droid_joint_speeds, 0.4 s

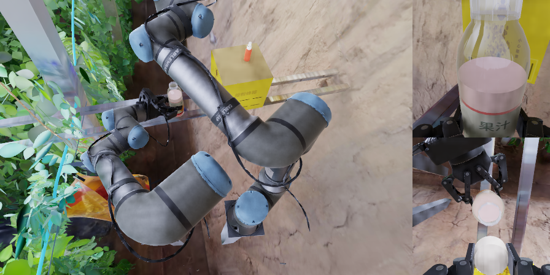R joints -49 -96 -67 -109 89 -61, 477 48 2061, -1 0 -100, 98 22 -1, 40. L joints -51 -71 -136 -71 24 99, 468 85 1896, 53 -76 -38, -82 -57 0, 59. Camera -164 -15 2672, 50 -3 -87, -7 -100 -1

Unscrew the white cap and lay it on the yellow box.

[-0.45, 0.00, 0.02, 0.02, -0.04, -0.43, 1.00, 0.60, 0.00, 0.19, -0.93, 0.11, 0.80, 0.79]
